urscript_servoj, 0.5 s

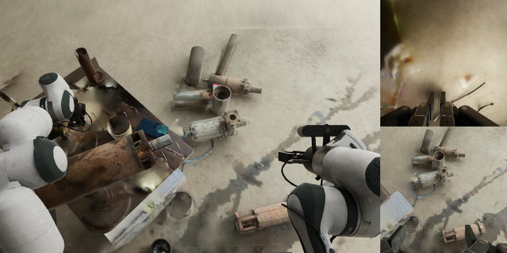R joints -2 -64 -10 -163 -6 127 -6, 348 -364 390, 47 1 -88, -2 -100 -2, 89. L joints 20 48 -6 -90 6 136 -63, 672 475 16, -1 -1 -100, 96 -29 -1, 14. Camera 71 -13 1158, 44 -3 -90, -3 -100 1
servoj([-0.0299, -1.1131, -0.1818, -2.8517, -0.0996, 2.2233, -0.0972]) # right
rq_move(1) # right
servoj([0.3417, 0.8362, -0.1112, -1.5652, 0.1069, 2.3789, -1.1012]) # left
rq_move(215) # left

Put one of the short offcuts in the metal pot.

servoj([0.3383, 0.8658, -0.1078, -1.5332, 0.1115, 2.3878, -1.0965]) # left
rq_move(216) # left
